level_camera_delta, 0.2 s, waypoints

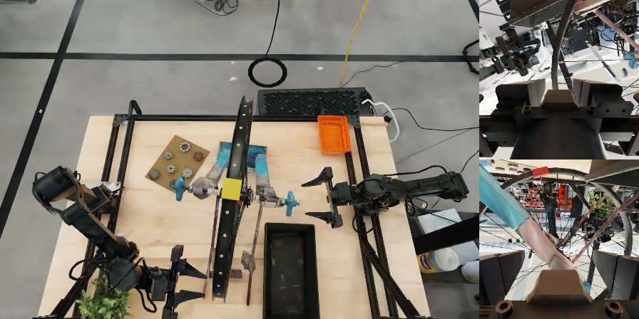R 209 858 266, -100 4 -8, 8 7 -99, 80. L -92 823 24, 99 1 -13, 13 -34 93, 38. Camera 1033, 1 91 42, 100 -1 0

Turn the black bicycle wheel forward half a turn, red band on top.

L509500494500500500501
